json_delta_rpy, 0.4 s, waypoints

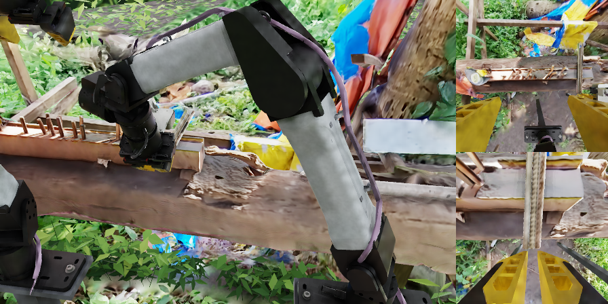R 222 105 76, 41 0 -91, 1 -100 0, 14. L 279 322 310, 47 0 -89, -1 -100 -1, 94. Camera -340 -114 516, 82 11 -57, 13 -99 0

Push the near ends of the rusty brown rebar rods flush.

{"right": {"position": {"x": 49.2, "y": -3.0, "z": 46.8}, "rotation": {"roll": 0.3, "pitch": 7.2, "yaw": -1.9}, "grip": 0.41}, "left": {"position": {"x": 0.1, "y": 0.0, "z": 0.2}}}
